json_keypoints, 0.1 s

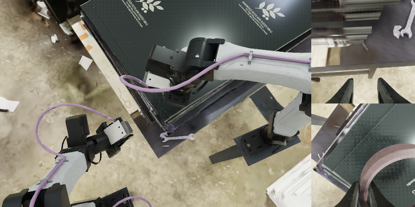R 224 -33 164, 9 14 -99, 80 -60 -1, 9. L 201 136 41, 11 -79 -60, -99 -13 0, 26. Camera 25 106 814, 29 -12 -95, -39 -92 0
{"right": {"points": [213.3, -49.7, 282.2, 211.8, -24.5, 163.9, 235.3, -42.2, 163.5]}, "left": {"points": [188.9, 230.3, 113.1, 178.7, 132.5, 40.5, 224.2, 138.5, 40.6]}}

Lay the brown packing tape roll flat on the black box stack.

{"right": {"points": [221.8, -60.2, 263.0, 223.6, -33.2, 145.6, 239.8, -44.8, 144.9]}, "left": {"points": [179.2, 213.4, 115.2, 180.8, 121.2, 35.1, 224.7, 132.5, 35.8]}}
